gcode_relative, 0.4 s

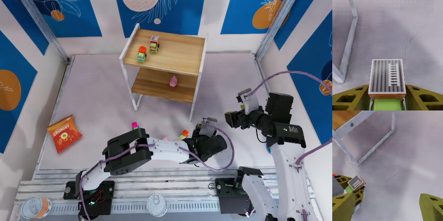R 246 -282 216, 69 32 -65, 43 -90 0, 64. L 247 -192 70, 84 -29 -45, -32 -95 1, 31. Camera -110 -11 850, 50 0 -87, -2 -100 -1

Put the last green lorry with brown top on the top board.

T1 G91 G1 X-3.6 Y18.9 Z-8.6 A-1.1 B1.8 C-2.7 S64.3
T2 G91 G1 X2.4 Y41.6 Z39.3 A1.9 B1.9 C1.5 S26.1
